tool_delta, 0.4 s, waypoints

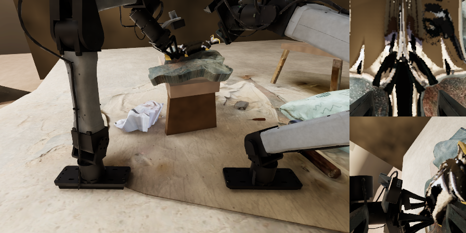R 118 12 651, -42 5 91, 54 81 21, 75. L -5 128 744, 63 75 20, 35 -4 -94, 59. Camera 425, 0 46 89, 100 1 0

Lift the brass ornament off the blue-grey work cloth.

R500500500500500500499 L528502479507525490458
